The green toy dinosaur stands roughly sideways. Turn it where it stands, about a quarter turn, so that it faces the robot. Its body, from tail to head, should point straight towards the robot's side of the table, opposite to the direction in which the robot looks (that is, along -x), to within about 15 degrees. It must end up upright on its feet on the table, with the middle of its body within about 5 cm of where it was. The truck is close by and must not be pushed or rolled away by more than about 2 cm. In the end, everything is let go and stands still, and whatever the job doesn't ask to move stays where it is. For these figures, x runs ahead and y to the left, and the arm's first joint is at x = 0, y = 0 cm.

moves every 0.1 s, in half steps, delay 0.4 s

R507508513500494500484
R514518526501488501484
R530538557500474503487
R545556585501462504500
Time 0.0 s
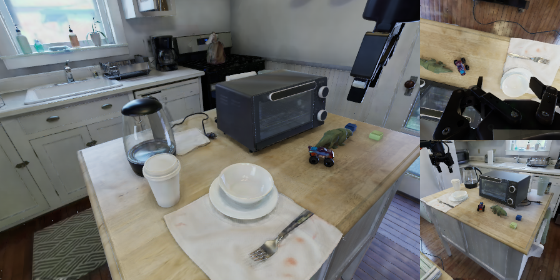C529 R565536341496599510431505428087e646440250

R558572608501452504500
R564580616501448504500
R564582619501446504500
R559582620501446504500
R552578622500444506500
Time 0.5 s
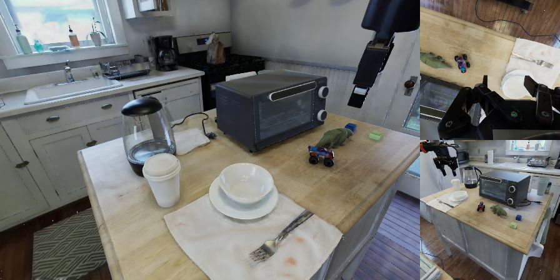C529 R570542350492599509443503418071e645439255

R548574626500444506500
R545574628500444506500
R545576631501444504500
R545578634501444504500
R548580637501444504500
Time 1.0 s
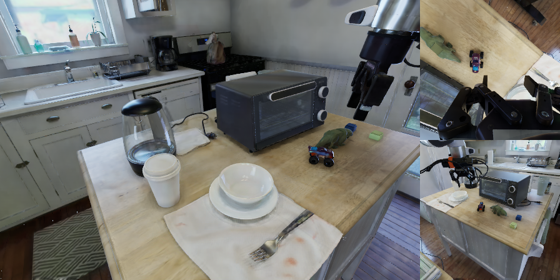C529 R584557369486599505474501404071e637439271

R552580638500444503500
R555582639497444503500
R551576629494446503500
R544572621494450506500
R529556597494460506500
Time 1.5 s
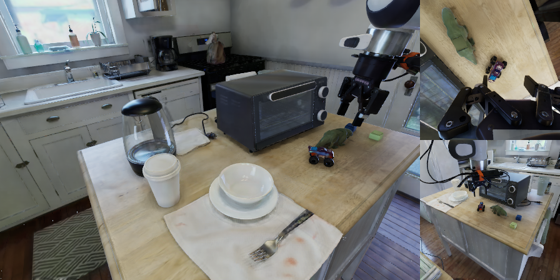C529 R594571390482598501508502400071e626444291

R517542575494468506500
R500522550494480506500
R491506531496488507500
R487496518497494506500
R488492511498496507500
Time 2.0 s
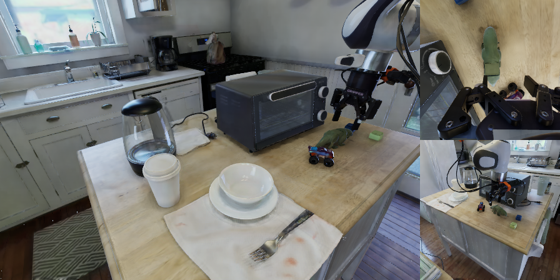C529 R605584408483598494535500406071e619455309

R491492508497496506500
R494492506497496506500
R497494506
R498498504
hold
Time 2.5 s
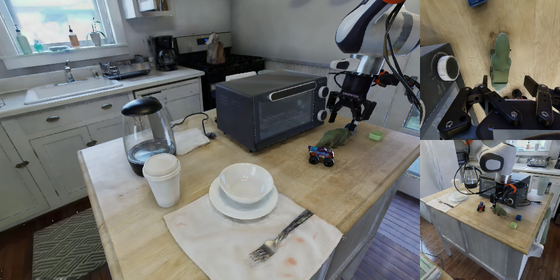C529 R604586411483598492539499408071e618459314

hold
hold
hold
hold
hold
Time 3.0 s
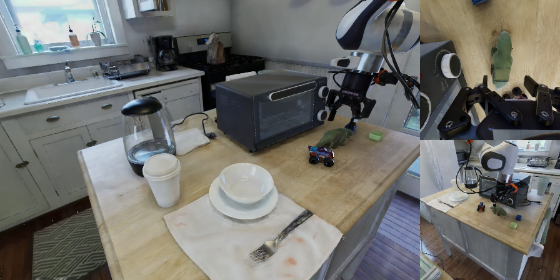C529 R604585412481598491540499408071e619459315

hold
R497514500496504510500
R494528500494506520500
R496548501491508525500
R499562501489508527500
R500560503491504517500
R500554506496502510500
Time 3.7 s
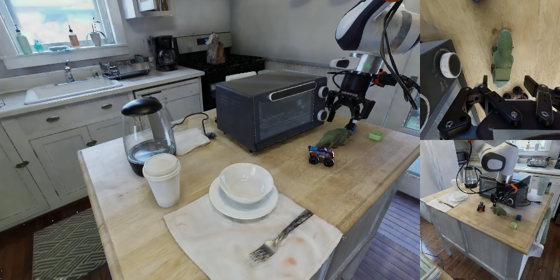C529 R603586411477597490539500408071e619460316

R497536506
R493522504
R496510504501500499460
R498504504501500499460
R501502504501500499460
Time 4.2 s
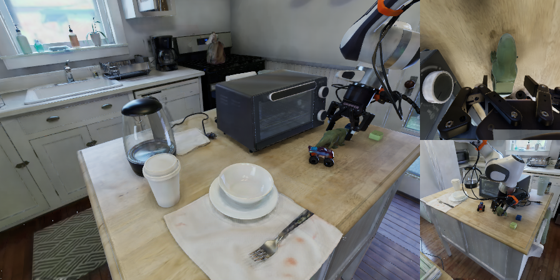C529 R603596411465593486535499406071e622465322

R501502504501500499460
R503504503501500499460
R504504502501500499461
R503504500501500499462
R503504500501500499462
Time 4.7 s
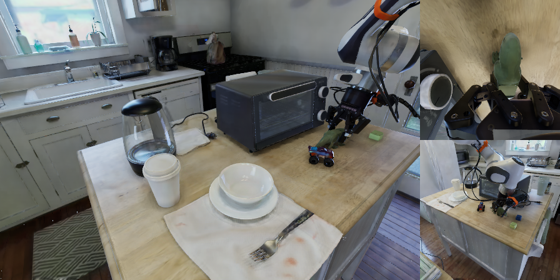C529 R602597411465593486536499407038e622466323

R504504502
R504504502
R503504500
R503504500
R503504500
R503504500
R503504500
R503504500
R503504500
R503504500
R503504500
R503504500
R503504500
R503504500
R503504500
R503504500
R503504500
R503494500
R503482500
R503476500501512499490
R504468499501526499490
R504470493499556499490
R502470487497580500490
R499470479497598503490
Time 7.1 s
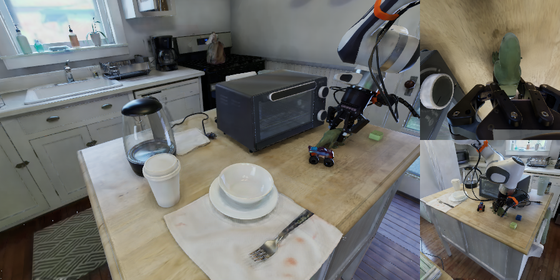C529 R603597412465593487535500406038e622466322

R498470474497608503490
R496470470497614503490
R497470467496616504490
R497470467496608504490
R499470470497602506490
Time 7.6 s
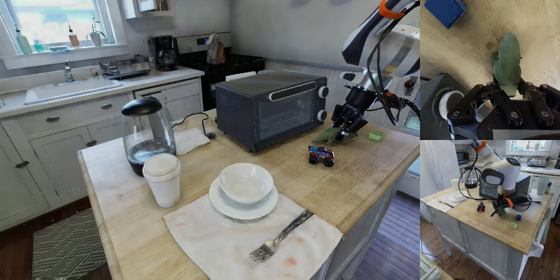C529 R605597415465593505491502400038e621463319

R498474474497582506490
R498480477497564506490
R498488483500540506490
R496496487500524506490
R496500487498514504490
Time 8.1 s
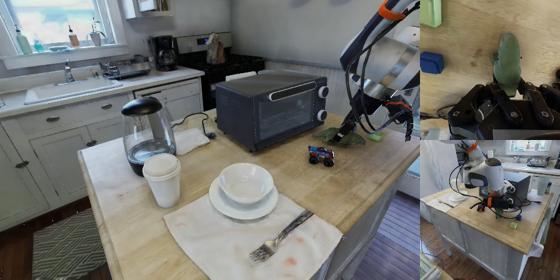C529 R606597413476594526430502429038e617459314

R495504489497510506490
R495504489497508503490
R493504487497506503490
R493504487497506503490
R493504487497506503490
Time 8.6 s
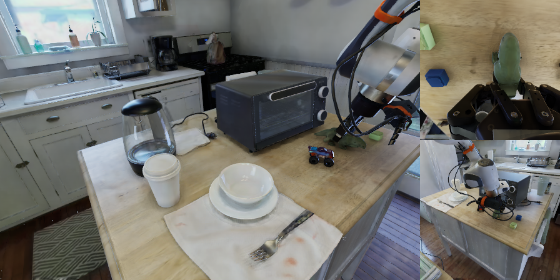C529 R606597412478593530422502438038e615458312

R493504487497506503490
R493504487497504503490
R493504487497504503490
R493504487
R493504487
R493504487
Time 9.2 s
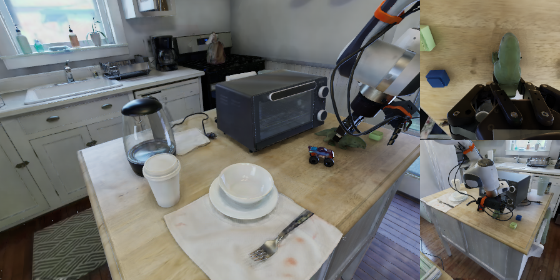C529 R606597412478593530421502438038e615458312

R493504487
R493504487
R493504487
R493504487497502503540
R493502487497500503540
R492502488497500503540
R493494496499500501540
